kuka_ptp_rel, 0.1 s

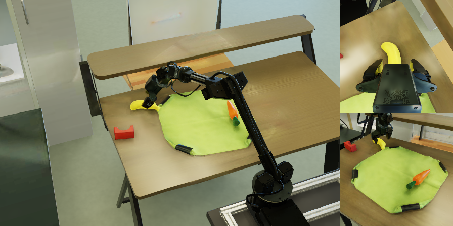R joints 13 50 -27 29 43 -65, 496 169 41, 34 42 -84, 86 -50 10, 56. Camera -570 476 1002, 69 -25 -68, -34 -94 0

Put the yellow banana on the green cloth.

PTP_REL {A1 0.02, A2 0.24, A3 -0.05, A4 0.06, A5 -0.17, A6 -0.09}
GRIP(56.0)
